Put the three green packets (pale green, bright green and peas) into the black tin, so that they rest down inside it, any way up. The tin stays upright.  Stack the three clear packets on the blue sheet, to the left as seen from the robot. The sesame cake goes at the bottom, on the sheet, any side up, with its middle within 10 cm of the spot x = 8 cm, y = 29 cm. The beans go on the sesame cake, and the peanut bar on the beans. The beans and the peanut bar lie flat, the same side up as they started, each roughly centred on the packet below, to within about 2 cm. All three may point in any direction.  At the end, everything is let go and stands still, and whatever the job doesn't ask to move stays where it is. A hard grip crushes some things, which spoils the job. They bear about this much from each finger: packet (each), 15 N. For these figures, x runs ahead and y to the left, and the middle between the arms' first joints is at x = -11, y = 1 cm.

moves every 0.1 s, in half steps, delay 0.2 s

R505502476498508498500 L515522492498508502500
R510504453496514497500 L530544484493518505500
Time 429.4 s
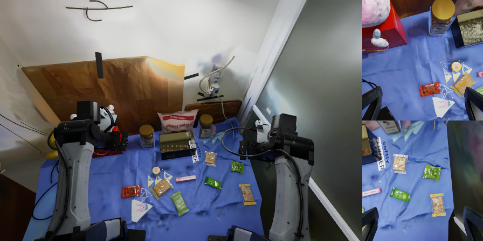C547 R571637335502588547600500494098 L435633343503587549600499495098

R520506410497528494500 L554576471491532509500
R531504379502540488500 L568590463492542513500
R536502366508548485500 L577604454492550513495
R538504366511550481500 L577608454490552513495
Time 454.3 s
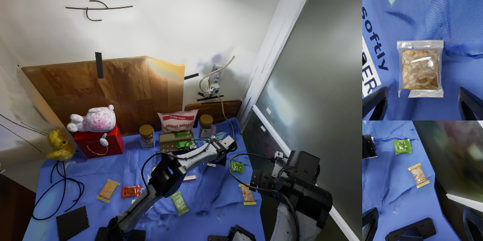C547 R578639304525588540592492462098 L547700365507591540598501480083

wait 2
L499516510
L497534520
L496546526
L495552524
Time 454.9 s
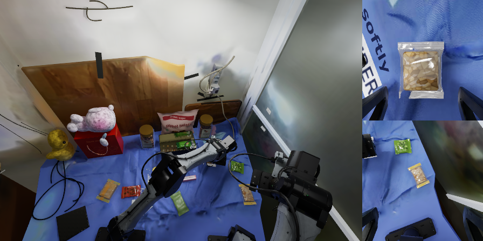C547 R578639304525588540592492462098 L547700366507591541598501480083

L498542518498502502495
L504532513498504500495
L507516507500506500495
L508506503500506498495
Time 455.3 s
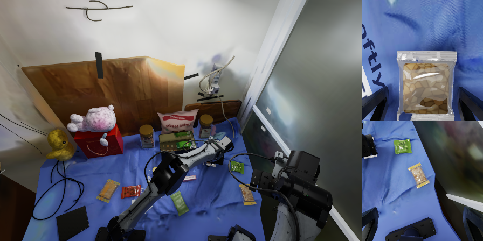C547 R578639304525588540592492462098 L546708370506591540598502483081

L506502501498504498495
L504504501
L502504498
L502504498
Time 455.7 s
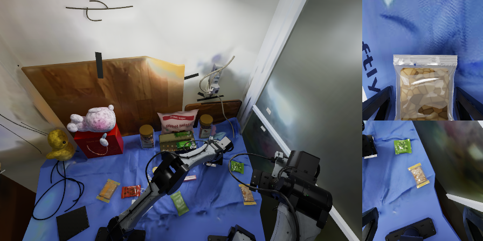C547 R578639304525588540592492462098 L546709371506591541598501482074

L500504498
L500504498
L500504498
hold
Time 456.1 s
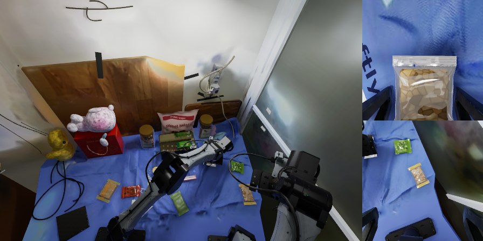C547 R578639304525588540592492462098 L547709371507591540598501481074

hold
L500502498500500502495
L500502498500500502495
L500500500502500500495
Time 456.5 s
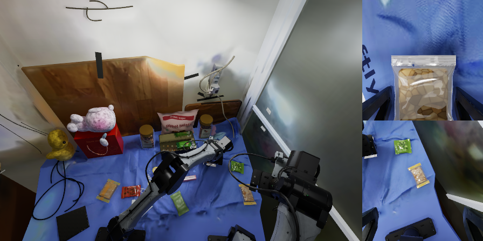C547 R578639304525588540592492462098 L547709371508591540598500481073

L500502498500500500495
L498502498500500502495
L498502498500500502495
L498502498500500502495
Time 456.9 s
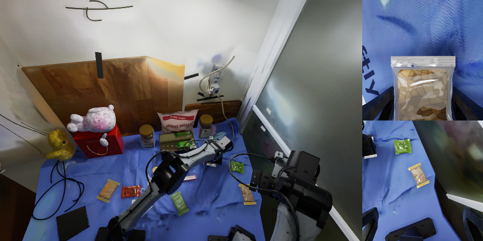C547 R578639304525588540592492462098 L547709371508591540598500481065

L498502498500500502495
L498502498500500502495
L498500498500500500495
L500500498500500500509
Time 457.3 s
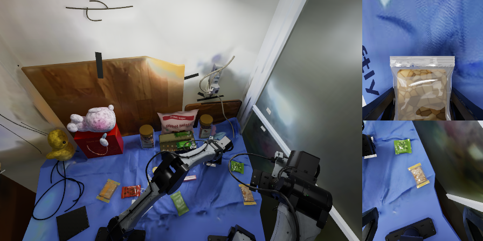C547 R578639304525588540592492462098 L547709371508591540598500481062

L496468485
L493434475
L481394459
L476358450505500495500
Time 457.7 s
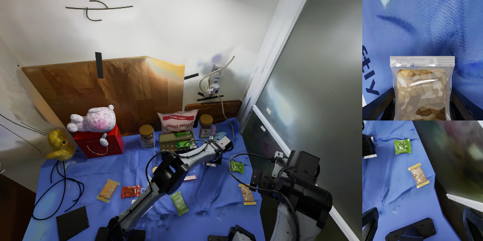C547 R578639304525588540592492462098 L546709370506592539598501481062

L491368464510500489500
L505396480512500487500
L503442490507500491500
L499474490
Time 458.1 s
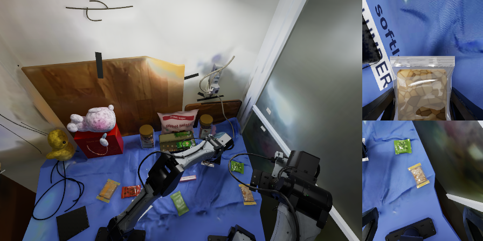C547 R578639304525588540592492462098 L542696365505592538598503480062

L499474490
L501472492
L505468495505498495500
L506468497505498495500
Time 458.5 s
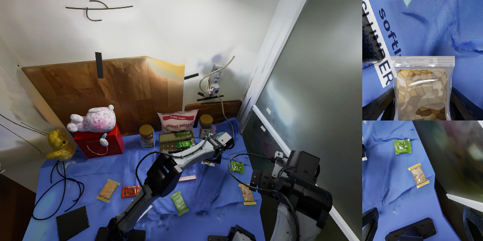C547 R578639304525588540592492462098 L542695364505592538598503480062

L504476499
L502488500
hold
hold
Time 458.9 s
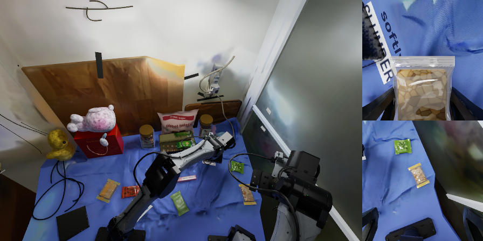C547 R578639304525588540592492462098 L542691363507591540598501480062

hold
L480494485
L458486470500502500500
L416484452500504500500
L385484444502506498500
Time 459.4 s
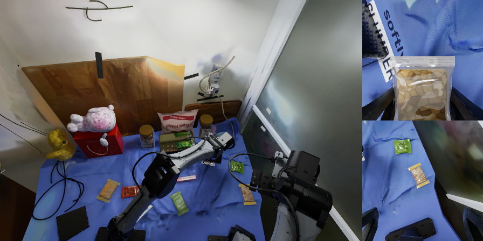C547 R578639304525588540592492462098 L540691362506592539598502481062

L361494439500508500500
L351504441498508500500
L346512445496508501500
L349516441496510501500
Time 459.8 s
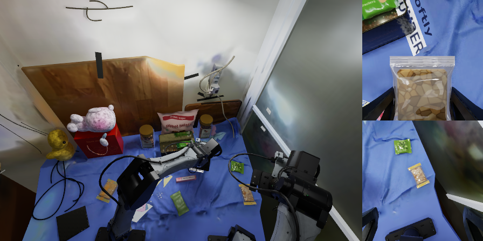C547 R578639304525588540592492462098 L522687351509591541598500479062

L352516444496510501500
L354516444496512501500
L353518450496512501500
L355518450496516501500
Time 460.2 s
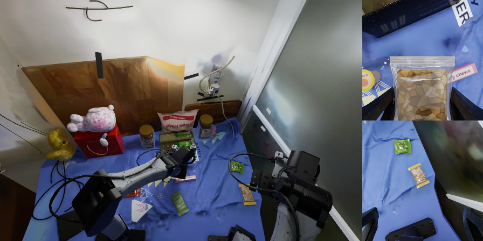C547 R578639304525588540592492462098 L494687340508591541598501479062

L355520452496518501500
L355522450494520501500
L357524452494524503500
L361524455494528501500
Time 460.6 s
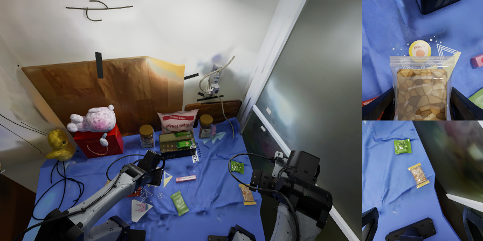C547 R578639304525588540592492462098 L466687333508590543598501481062

L367524456494532501500
L370524458494538499500
L376522463499542496500
L377520469503544494500
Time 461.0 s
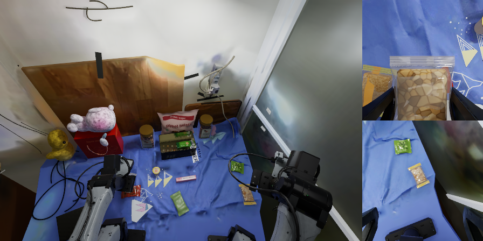C547 R578639304525588540592492462098 L436689326502591541599504486063

L415528501509544495500
L445536531514540498500
L478536539516532498500
L494534529511518495500
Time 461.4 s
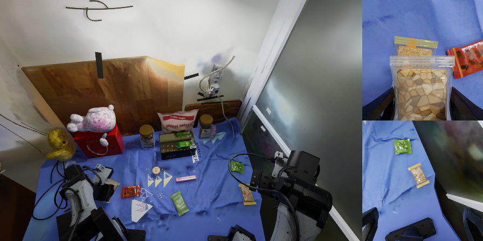C547 R578639304525588540592492462098 L416696319508594534597500477063

L506522517507510493500
L513520506504506488500
L516516502502506488500
L516514504502506488500
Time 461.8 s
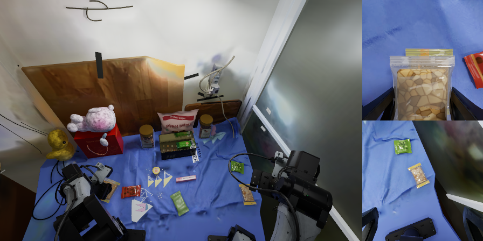C547 R578639304525588540592492462098 L412699323507592538595505469063

L514514504502506488500
L514514504502504488500
L512508504503504492500
L508504501503502494500
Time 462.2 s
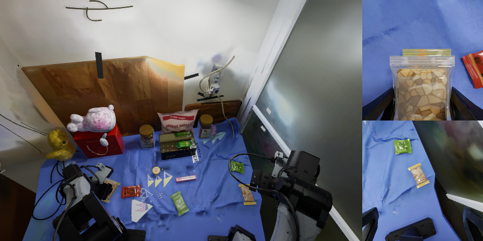C547 R578639304525588540592492462098 L413700323510592537595503468062

L504502501
hold
hold
hold
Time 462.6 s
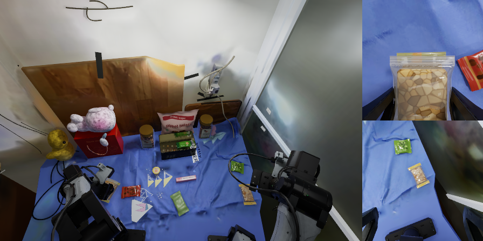C547 R578639304525588540592492462098 L415700323513592538594500466062

hold
R499522508504514501500 L498500500500498500527
R498542514510526499500 L498500500500500500527
R501590524503554505500 L493478491500498502513
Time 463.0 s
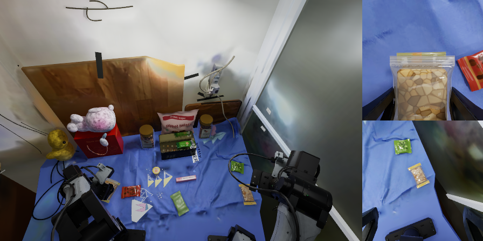C547 R578639304525588541592492462098 L415700323513591538594500466069

R506620527496578512500 L488456482
R516640532494600511500 L460426464493486505500
R521648535497612508500 L425400459492474513500
R522648533504616499500 L395402443487458522500
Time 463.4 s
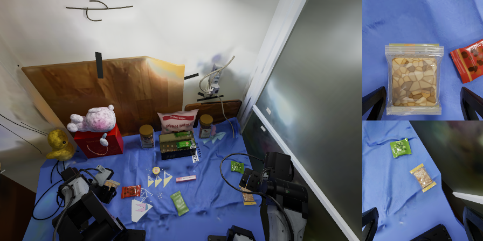C547 R575654310529589536583495445098 L415699319517592534595494469088

R522646531509616493500 L383416428478446527500
R521638527516612486500 L376426417472438528500
R521636527519606480500 L372428414470430528500
R524608513517578482500 L370432418472428526500
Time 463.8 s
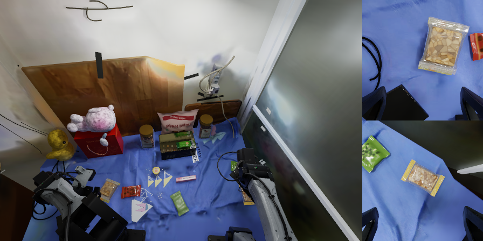C547 R577680318540590514546494411098 L401686310504595530600499493088

R528582500512552485500 L374436420474426527500
R523540493508528487500 L398448436481438524500
R517518490501514490500 L418456449485450520500
R514506490499508492500 L446466466490466515500
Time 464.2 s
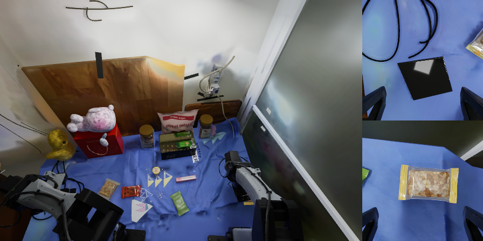C547 R578698322548588504511499401098 L382677299484597516596511527088

R512504489499506492500 L464472481492480511500
R512504489499504494500 L477476489495488509500
R512504489499504494500 L481478491495492509500
R509504493499504496500 L483478494497492508500
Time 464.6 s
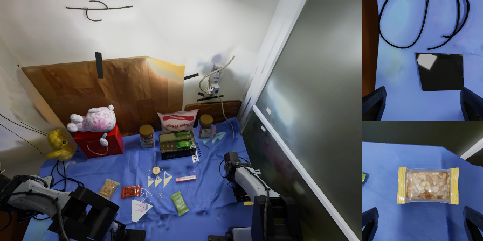C547 R579699322549587504508500400098 L376675295478597509590516540088

R506502497 L482478496497494508500
R504502499 L486484496497496506500
L495492495
L498498498
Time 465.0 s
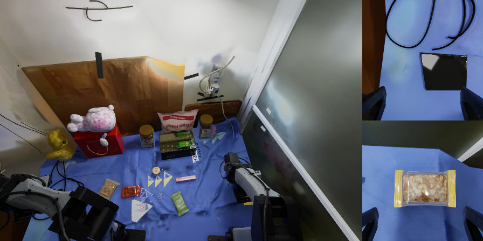C547 R580700321551586503506499400098 L374673294475597508588519542088

hold
hold
hold
hold
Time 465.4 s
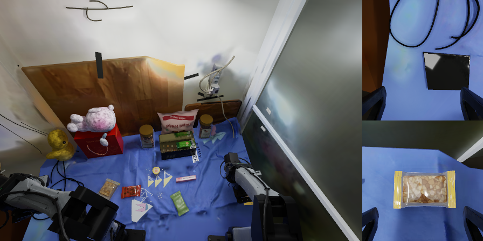C547 R580700321552586502506499400098 L373672294474596507588521543088

R513516496
R525534491
R530542486
R526540487492496501500
R519532494492494501495
R514528498492492501495
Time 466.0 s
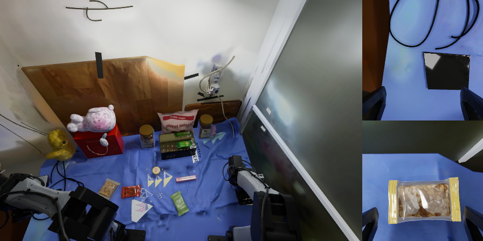C547 R585705321552585503502502400098 L373672294474596507588520543088

R506518499494492501495
R500510498494492501495
R498504500496494501495
R498502500498496502495
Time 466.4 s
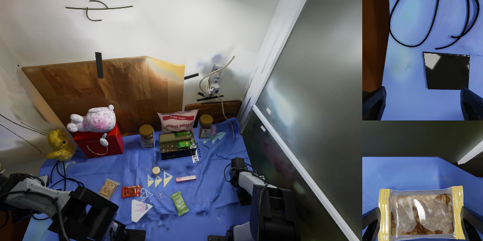C547 R588709320552585502502500400092 L373672294474596507588520543088

hold
hold
hold
hold
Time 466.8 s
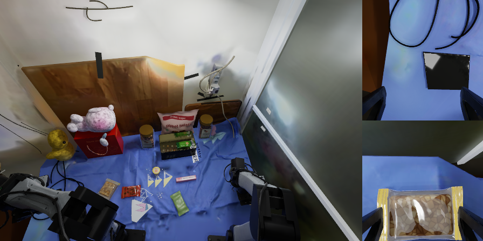C547 R588709320552585501503500400086 L373672294474596507588520543088

R498500502500498502495
R498500502500498502495
R500500502500500502495
R500500502500500500495
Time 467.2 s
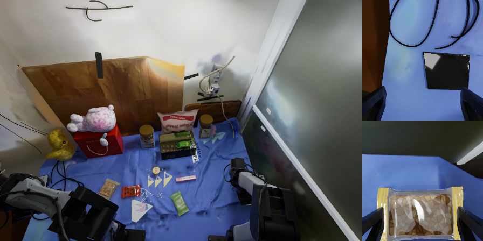C547 R588709320552585501505499400083 L373672294474596507588520543088

R500500502502500500495
R500498502502500500495
R500500502500500500495
R500500502500500500495
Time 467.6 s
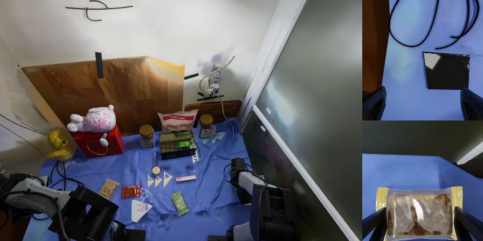C547 R588709320552586501505499400077 L373672294474596507588520543088

R500498502500500500495
R500498502500500500495
R500500502500500500495
R480470497500500500509
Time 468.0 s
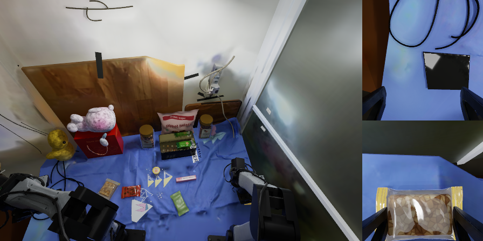C547 R588709320552586501505499400074 L373672294474596507588520543088

R461440493
R434406499504496501500
R419386519514494502500
R442418526518498500500
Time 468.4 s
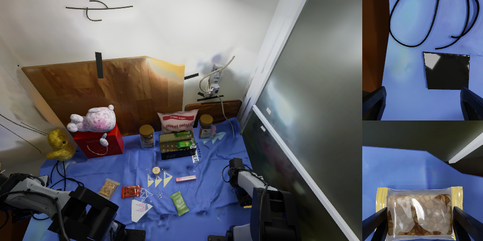C547 R583705315551586495507490401074 L373672294474596507588520543088

R470458524520506501500
R490484513512506500500
R493486507508504501500
R495486507506502499500
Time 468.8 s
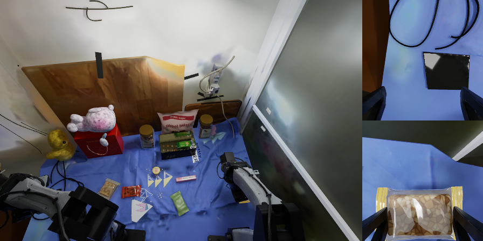C547 R576695318550587500510495401074 L373672294474596507588520543088

R495486507
R497488510506500499500
R499490506
R501494504
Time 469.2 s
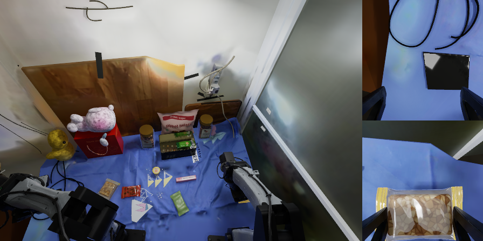C547 R575694318550587501508496400074 L373672294474596507588520543088

R502496502
hold
hold
hold
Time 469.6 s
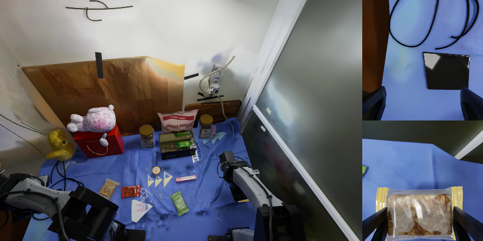C547 R575693319550587502508498400074 L373672294474596507588520543088

R472494496496492501500
R444490494493484505500
R399496500486466514500
R368502504480452526500
R344512503474438531500
R337518498469432532500
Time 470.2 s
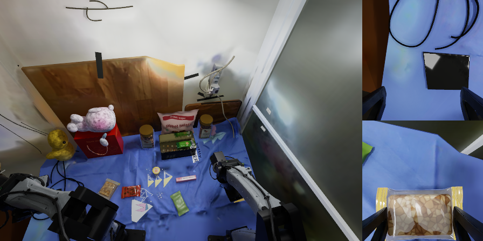C547 R564691318548588505524493403074 L373672294474596507588520543088

R333520493467426532500
R334518492468422530500
R334518492472418528500
R334516492476416529500
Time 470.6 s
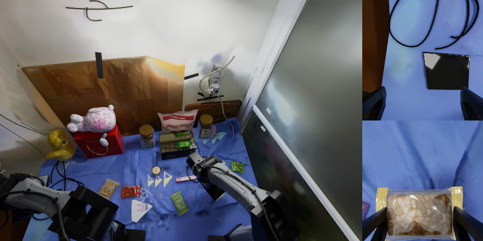C547 R537691320532594511560489421074 L373672294474596507588520543088

R333516493480414528500
R333514493483410524500
R334514492487408522500
R336512492491408521500
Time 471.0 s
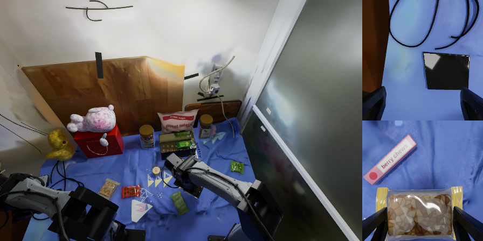C547 R510691320513598514589494455074 L373672294474596507588520543088

R337510494497406520500
R337510496502406518500
R337510494508404517500
R337510494510404515500
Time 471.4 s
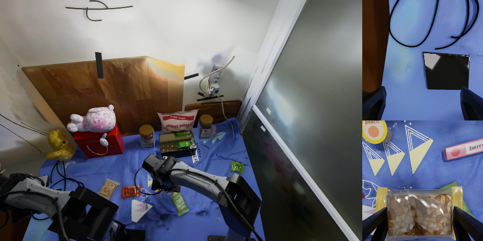C547 R482690321494598517600506499075 L373672294474596507588520543088

R339510494516406512500
R339510496520406513500
R339510496527406512500
R339510496529406512500
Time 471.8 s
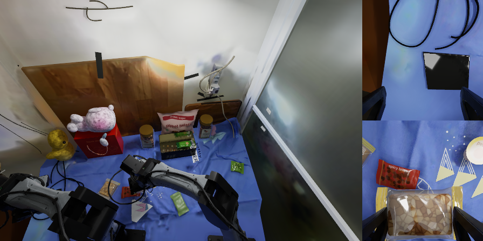C547 R455689322476595520589513544075 L373672294474596507588520543088

R341514497533410511500
R343518497537412509500
R380544494527432506500
R415568490518450502500
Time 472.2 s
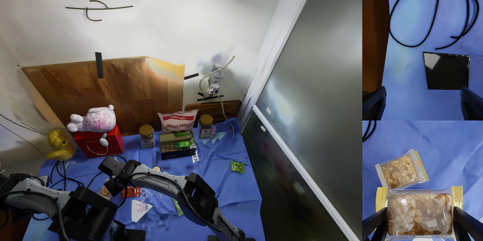C547 R428687324459588523561507579074 L373672294474596507588520543088

R455574492508470497500
R473568492503480496500
R483546492498486500500
R485530492498490502500
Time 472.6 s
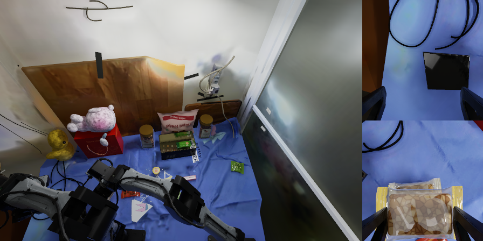C547 R416694324453585524542498591074 L373672294474596507588520543088

R489524492496492501500
R493528491496492499500
R493528491496492499500
R493528491494492499500
